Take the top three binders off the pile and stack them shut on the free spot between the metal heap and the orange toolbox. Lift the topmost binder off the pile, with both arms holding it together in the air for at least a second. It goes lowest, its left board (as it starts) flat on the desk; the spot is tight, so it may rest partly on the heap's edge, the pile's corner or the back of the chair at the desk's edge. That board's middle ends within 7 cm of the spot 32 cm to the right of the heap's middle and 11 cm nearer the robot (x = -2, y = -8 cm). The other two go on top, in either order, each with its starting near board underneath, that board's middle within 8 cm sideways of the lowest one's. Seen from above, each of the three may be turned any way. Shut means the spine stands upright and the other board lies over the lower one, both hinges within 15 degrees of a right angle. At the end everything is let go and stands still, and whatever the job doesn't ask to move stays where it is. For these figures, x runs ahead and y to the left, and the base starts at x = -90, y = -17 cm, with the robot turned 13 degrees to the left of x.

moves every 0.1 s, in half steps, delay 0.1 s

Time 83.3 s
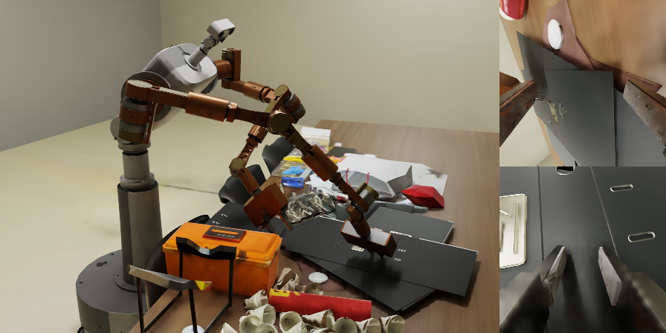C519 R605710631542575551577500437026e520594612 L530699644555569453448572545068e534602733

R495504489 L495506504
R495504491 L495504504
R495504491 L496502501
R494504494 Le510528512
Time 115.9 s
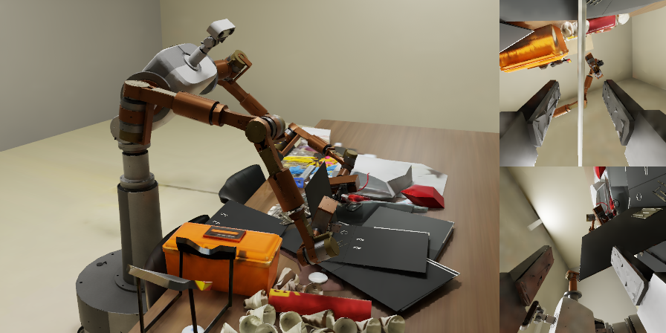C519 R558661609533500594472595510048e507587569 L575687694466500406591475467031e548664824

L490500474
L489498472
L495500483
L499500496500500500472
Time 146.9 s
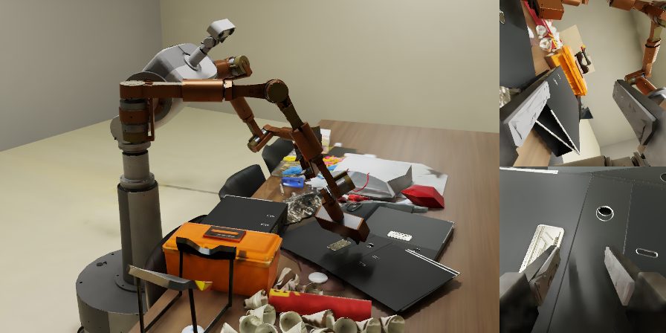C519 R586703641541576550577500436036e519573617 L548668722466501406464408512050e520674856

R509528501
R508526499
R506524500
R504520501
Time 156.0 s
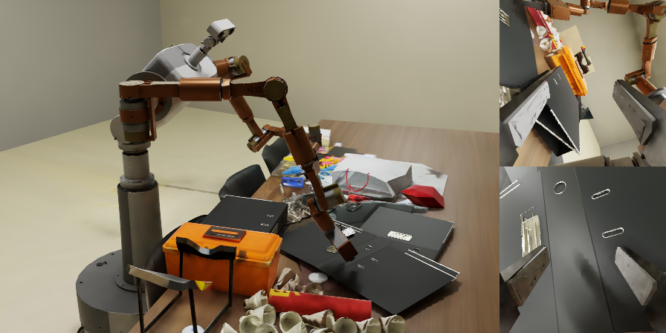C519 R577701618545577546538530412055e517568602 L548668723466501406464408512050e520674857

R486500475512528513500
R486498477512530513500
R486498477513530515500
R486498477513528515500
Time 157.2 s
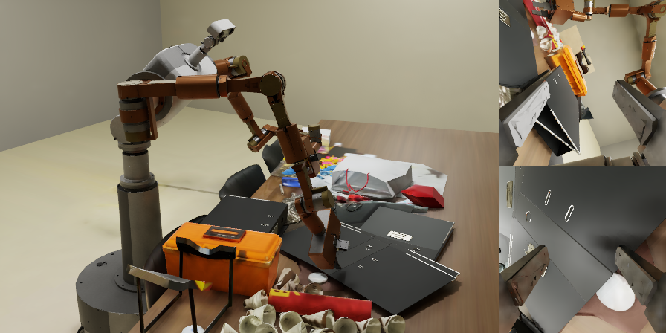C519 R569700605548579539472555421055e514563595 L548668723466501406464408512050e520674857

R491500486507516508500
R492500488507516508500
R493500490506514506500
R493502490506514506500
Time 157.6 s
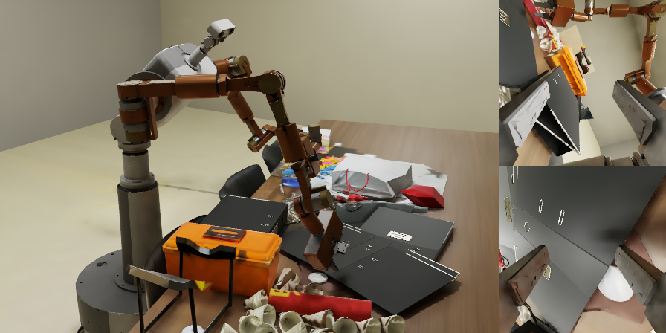C519 R568700602547580537459558429055e514562595 L548668723466501406464408512050e520674857

R493502490506512506500
R494500489506510505500
R495500491504510505500
R493502492504510505500
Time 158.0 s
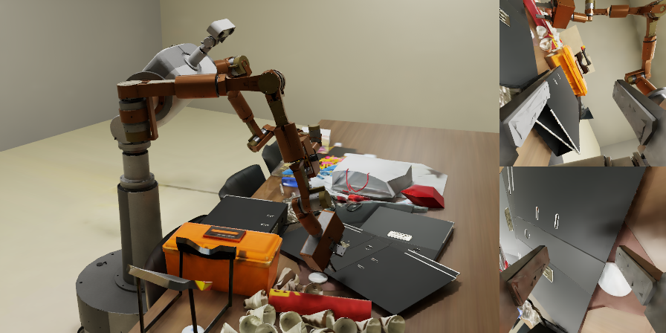C519 R567699600547580536450559436055e513562594 L548668723466501406464408512050e520674857

R494502494504508505500
R496502495504508505500
R496500495
R496500495503504501500
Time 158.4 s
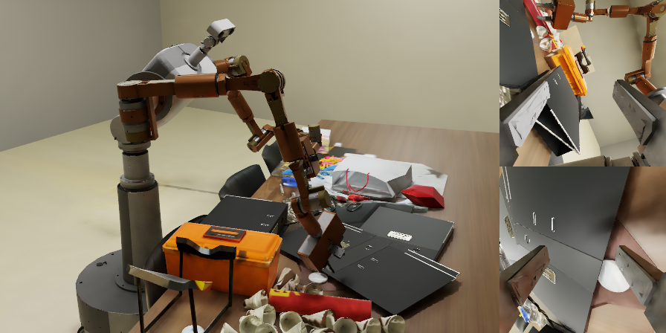C519 R566699599547581536445558441055e513561593 L548668723466501406464408512050e520674857

R496502495503506503500
R496502495503506503500
R496502495503504501500
R496502495501504502500
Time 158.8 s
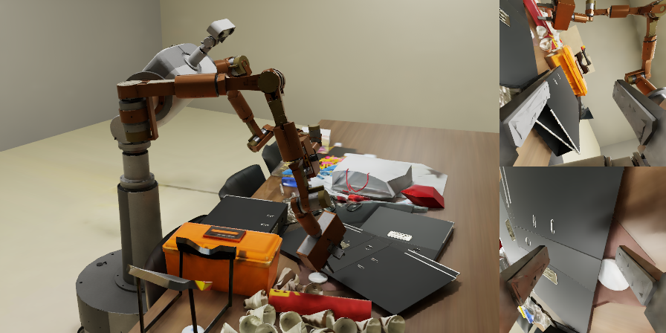C519 R566699598547581535442559444055e513561593 L548668723466501406464408512050e520674857

R496502495501506504500e502500508
R497500497503506503500
R497502497503506503500
R496502495503506503500
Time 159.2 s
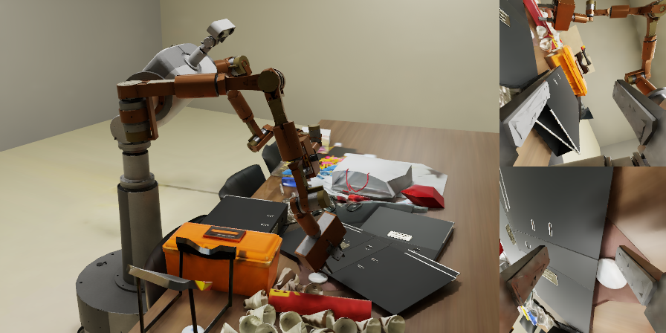C519 R565699596547581535438558447055e513561593 L548668723466501406464408512050e520674857

R494502495
R496500495503504501500
R497502497
hold
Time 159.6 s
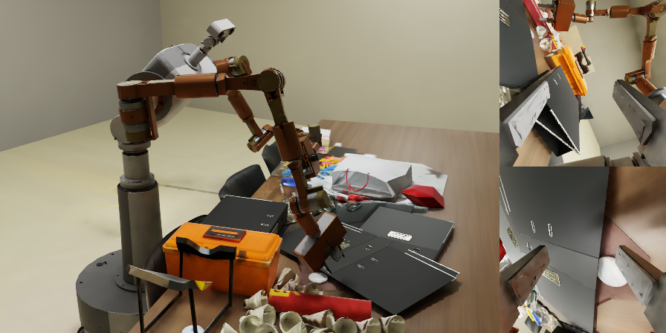C519 R564699596547581535436558450055e513561593 L548668723466501406464408512050e520674857

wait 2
R503512503
R509522508
R509528508
R509526508500502500500
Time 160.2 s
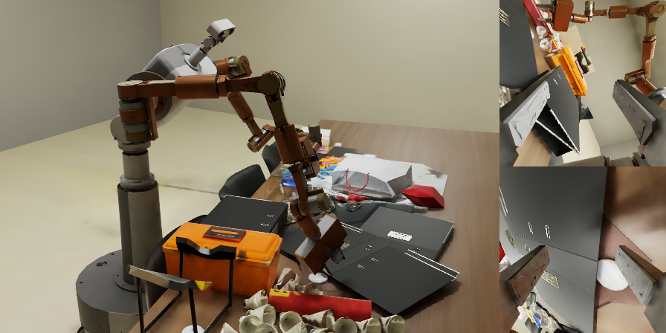C519 R565702596547581535435558451055e514563593 L548668723466501406464408512050e520674857

R508524506
R508522506
R506522506502500499500
R504520507
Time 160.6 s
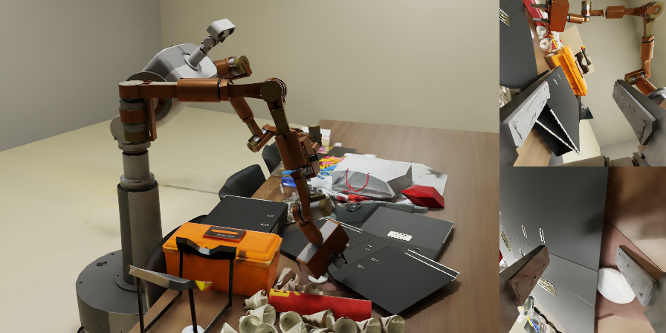C519 R567706598547581534435558451055e515567594 L548668723466501406464408512050e520674857

R503514503
R505512503
R505512503
R504512505501500497500
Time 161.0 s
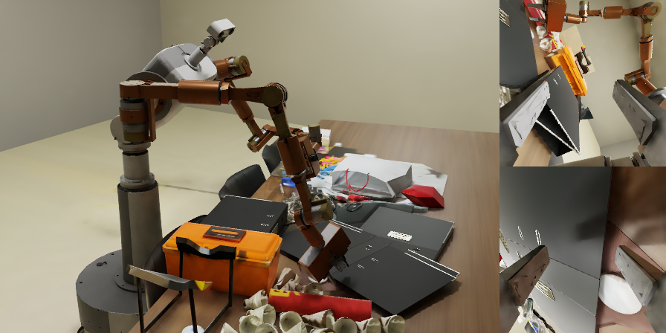C519 R569709598547581535435559452055e515571594 L548668723466501406464408512050e520674857

R504512505
R503512503
R503510501
R503508501
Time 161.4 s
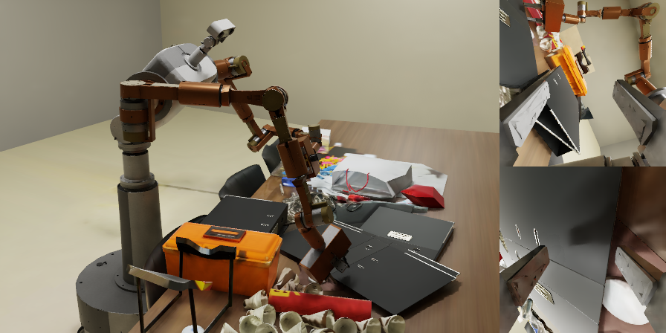C519 R570711600548580536436560452055e516573594 L548668723466501406464408512050e520674857

R503508501
R503508503
R503506503
R503504501
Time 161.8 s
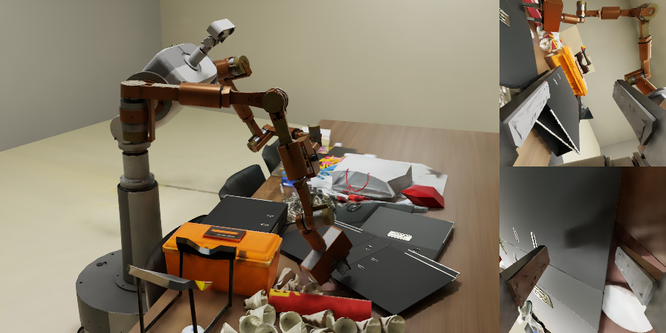C519 R571712600548580535436560452055e516574594 L548668723466501406464408512050e520674857

R503504501
R503506501
R501506502
R501504502
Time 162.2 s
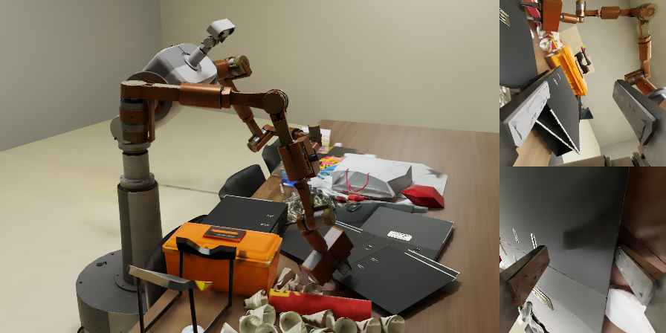C519 R572713601549580535436560452055e516575594 L548668723466501406464408512050e520674857

R501504502
R503504503
R503506501
R501506502
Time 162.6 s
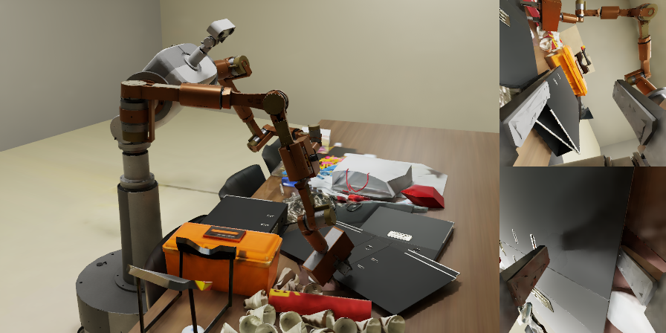C519 R572713601549580535436560453055e516576595 L548668723466501406464408512050e520674857

R501504502
R503504501
R503504501
hold
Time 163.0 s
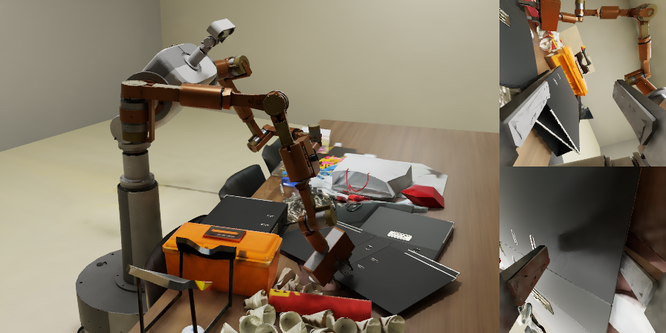C519 R573714601549580535436560453055e517576595 L548668723466501406464408512050e520674857

hold
R497502499502500499460
R498502501502500499460
R500502500500502500467
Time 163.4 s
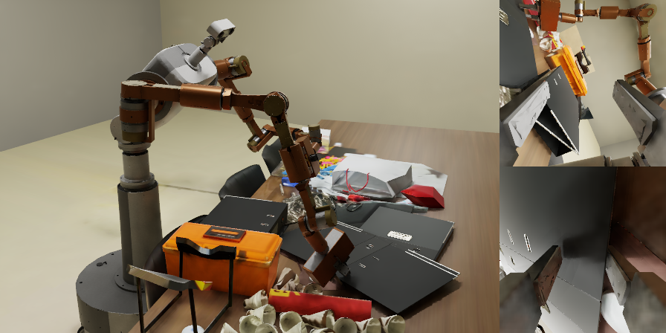C519 R573715602548580536436560452025e517577595 L548668723466501406464408512050e520674857

R500502500500502500484
R498502501500500500485
R497502499500500500485
R499502498500500500485
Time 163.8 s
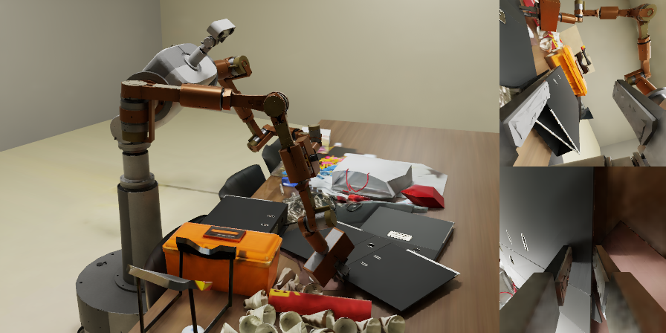C519 R573714602549580536436560452016e517577595 L548668723466501406464408512050e520674857

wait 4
R495500497
R492500494500502500490
R491502492
R494502494
R494502494501504502490
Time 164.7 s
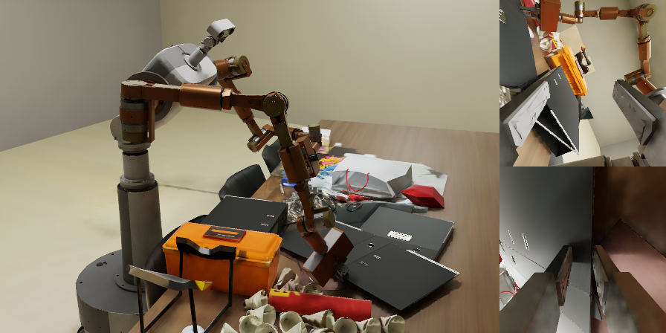C519 R572714602550579536436561453015e516577594 L548668723466501406464408512050e520674857

R492502494
R492502496
R496500493
R496502493
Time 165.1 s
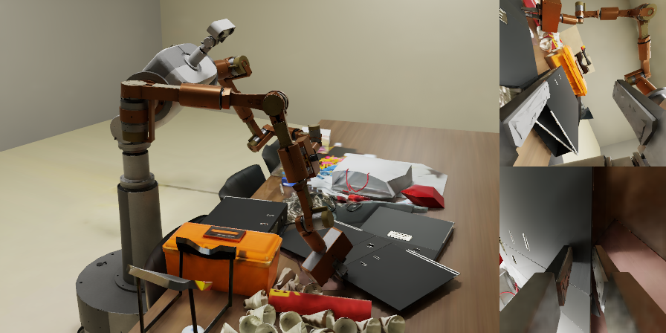C519 R572714601550579536436561454015e516576593 L548668723466501406464408512050e520674857

R494502495
R494502495
R494502494500502500490
R494502494
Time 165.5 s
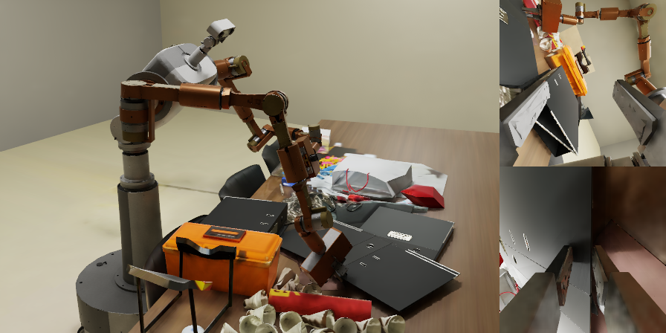C519 R571713601550579535436561454015e516576593 L548668723466501406464408512050e520674857

R494502495
R494502495
R494502494500502500490
R494502495
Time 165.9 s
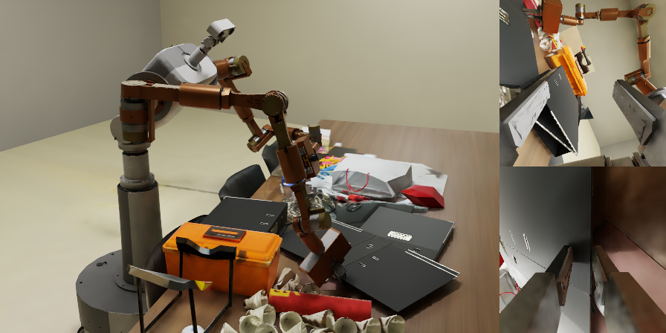C519 R570713600550579535435561455015e516576592 L548668723466501406464408512050e520674857

R496502495
R496502495
R497502497
R497502497
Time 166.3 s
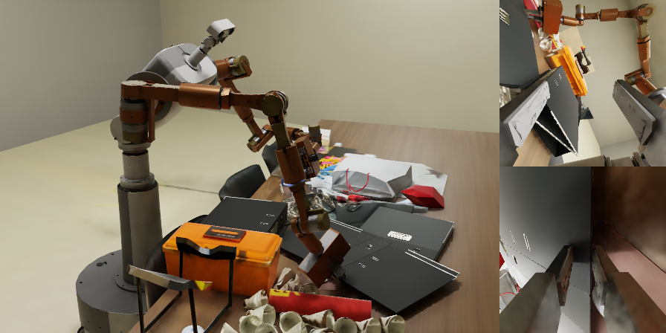C519 R570713600551579535435562455015e515576591 L548668723466501406464408512050e520674857

R497502497
R497502499
R497502499
R497504497
R499504498
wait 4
R497502499500502500526
R497502499500502500526
R500500500500500500515
hold
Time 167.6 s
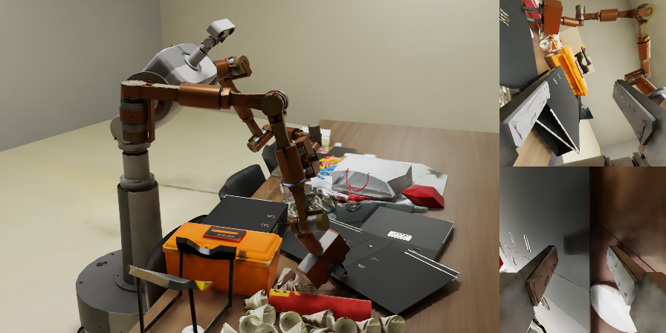C519 R569714599551579534434561455040e515575591 L548668723466501406464408512050e520674857

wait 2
R501502502
R503504503
R503506503
R503504503
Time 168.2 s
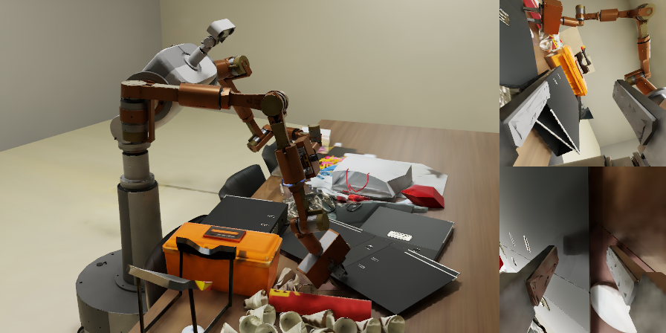C519 R569714598551579534434561456040e515576591 L548668723466501406464408512050e520674857

R503504503
R501504502
R501504502
R503504501
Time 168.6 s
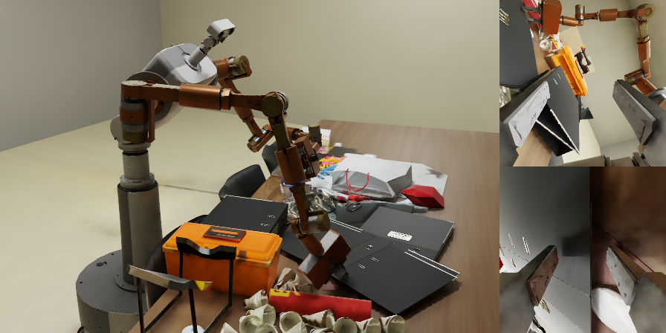C519 R570715599551579534434561456040e516576591 L548668723466501406464408512050e520674857

R503504501
R501504504
R501504504
R503504501
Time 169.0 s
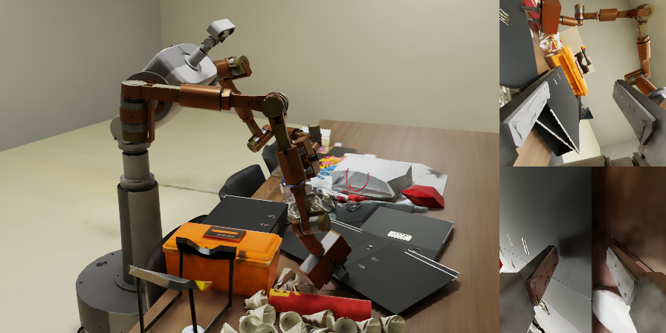C519 R570715599551579534434561456040e516577592 L548668723466501406464408512050e520674857

R503504501
R501504502
R501504502
hold
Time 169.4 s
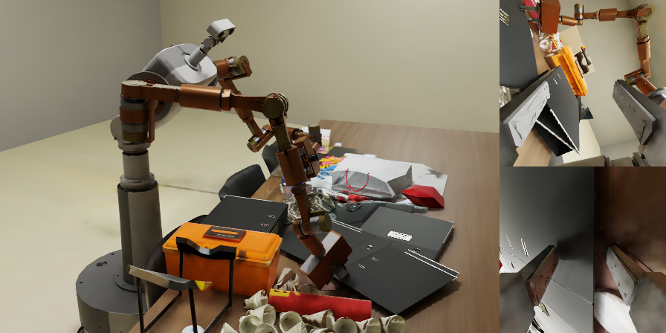C519 R571716599551579534434561456040e516577592 L548668723466501406464408512050e520674857

hold
hold
hold
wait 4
R501500502
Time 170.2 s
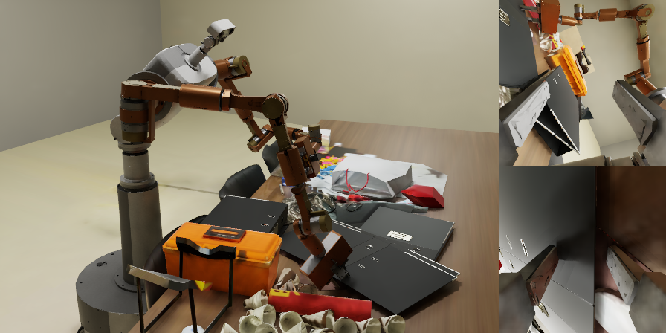C519 R571716599551579534434561456040e516578592 L548668723466501406464408512050e520674857

R503500503
hold
R501502502
R500502500500500500461
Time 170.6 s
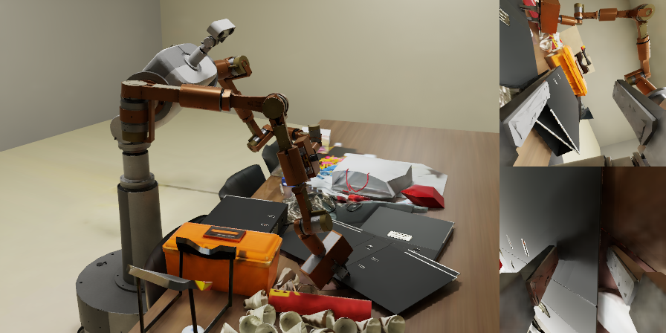C519 R572716600551579534434561456040e516578593 L548668723466501406464408512050e520674857

R499502498500500500461
R499502498500500500475
R497502499501500502476
R497502499501500502476
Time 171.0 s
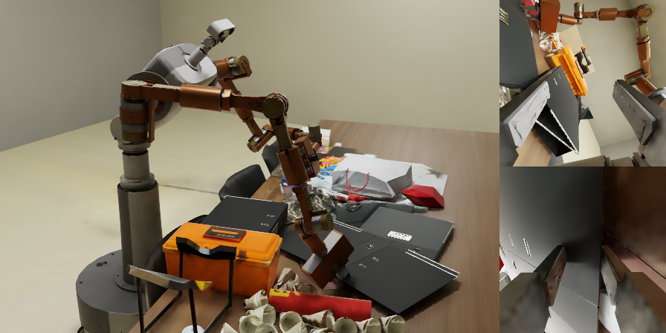C519 R573715600551579534435562456026e516578593 L548668723466501406464408512050e520674856

hold
hold
hold
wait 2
R499494492
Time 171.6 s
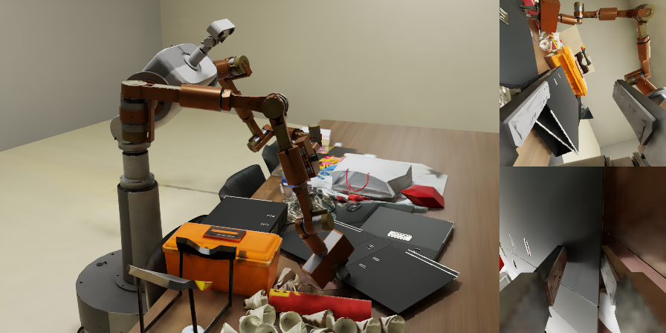C519 R573715600551579534435561456025e516577593 L548668723466501406464408512050e520674856

R501486483499502498490
R500482479
R500482481
R512488484501500497490
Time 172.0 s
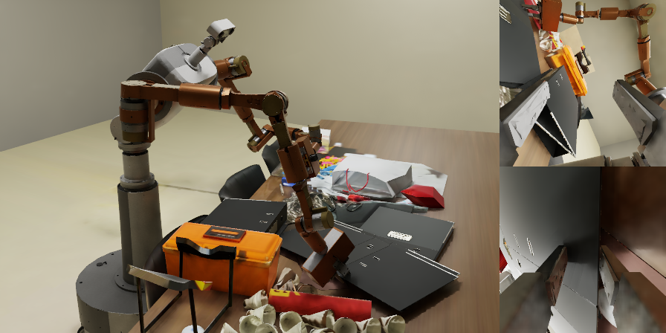C519 R573712599551578535435562456023e516576592 L548668723466501406464408512050e520674857

R522492489503500495490
R524494490
R523496493501500497490
R525496494503500497490
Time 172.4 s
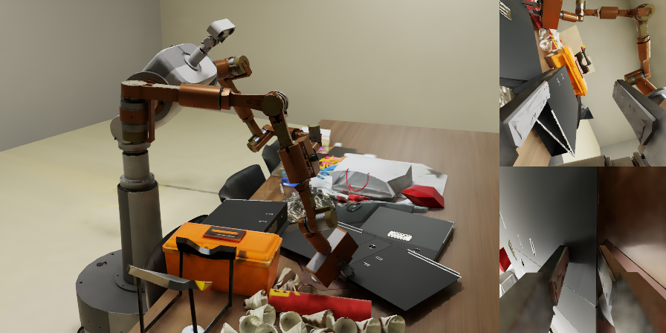C519 R576711597552577536437564456021e516576591 L548668723466501406464408512050e520674857

R525498494503500497490
R527498493503502497490
R525498494503502497490
R522498495
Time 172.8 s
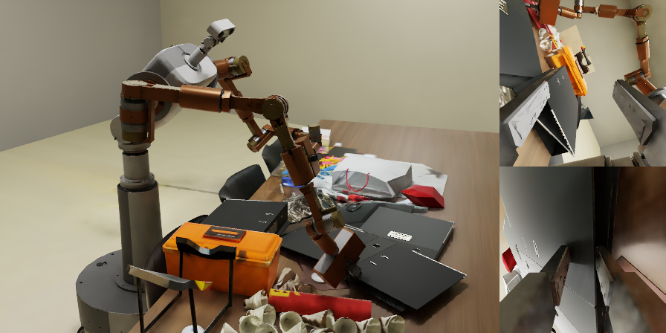C519 R582710596554575538439566457019e516579591 L548668723466501406464408512050e520674857

R518490503508500491490
R516482510512498484490
R511482509512498484484
R509480510514496483485
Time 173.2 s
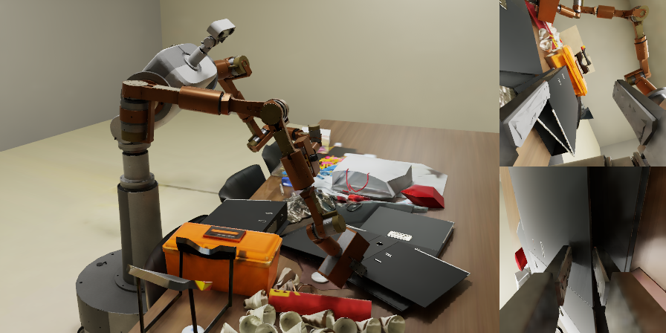C519 R586707597560568542444573461016e515581587 L548668723466501406464408512050e520674857

R510478512515496481486
R510480512513496481487
R509480514513496481489
R509478514512496479490
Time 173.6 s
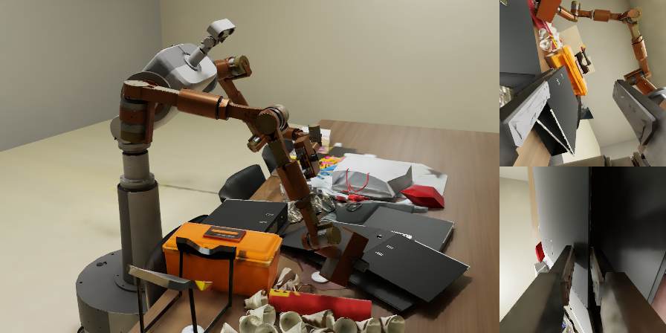C519 R588702600567555551456584468011e512585580 L548668723466501406464408512050e520674857

R507480510513496481491
R508480512513496481492
R509478514514496479493
R508480512513496481494
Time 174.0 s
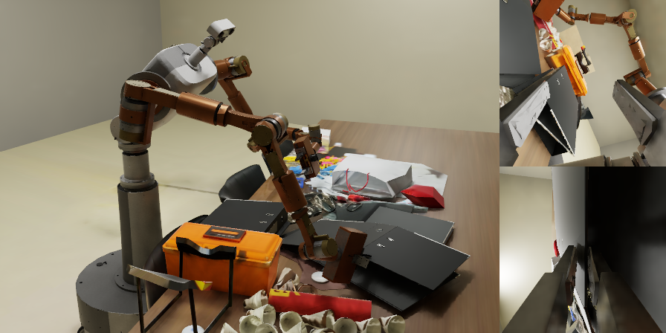C519 R591697603572538558469593478006e510591576 L548668723466501406464408512050e520674857

R504492505505498488500
hold
hold
hold
